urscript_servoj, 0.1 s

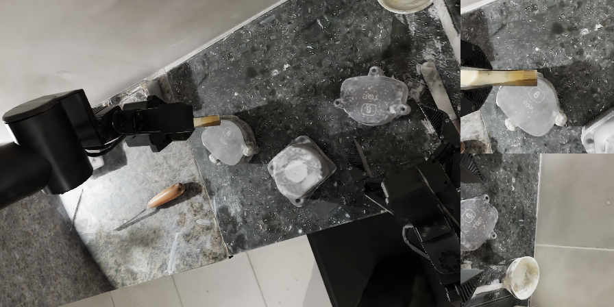R joints 57 -11 -3 -143 -7 21 4, 279 -216 165, 83 14 -54, 16 -99 -2, 103. L joints 70 156 37 -104 53 34 -26, 410 157 117, 0 0 -100, -96 27 0, 21. Camera 246 -295 851, 9 45 -89, -31 -83 -46
servoj([1.0034, -0.1837, -0.0450, -2.4883, -0.1179, 0.3691, 0.0624]) # right
rq_move(0) # right
servoj([1.2203, 2.7309, 0.6444, -1.8221, 0.9303, 0.5866, -0.4454]) # left
rq_move(203) # left

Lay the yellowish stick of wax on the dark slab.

servoj([1.2490, 2.7650, 0.6724, -1.7830, 0.9590, 0.6069, -0.4441]) # left
rq_move(232) # left
